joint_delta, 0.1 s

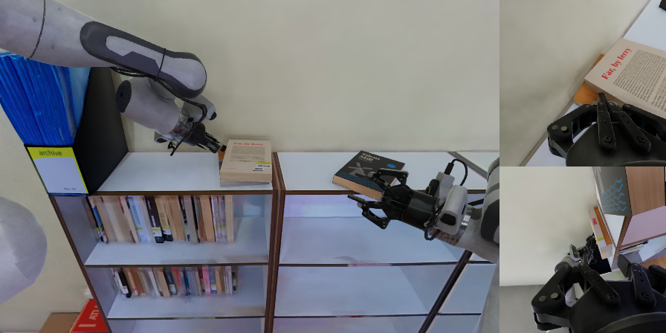R joints 63 -50 -109 -162 71 133 119, 404 -271 348, 64 77 2, -23 22 -95, 54. L joints -142 -48 116 -102 -142 192 24, 644 69 334, 52 -58 -63, -82 -56 -15, 0. Camera -135 0 715, 87 -2 -50, -2 -100 1

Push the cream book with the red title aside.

R547455499496595555448501 L512477475487542478489500
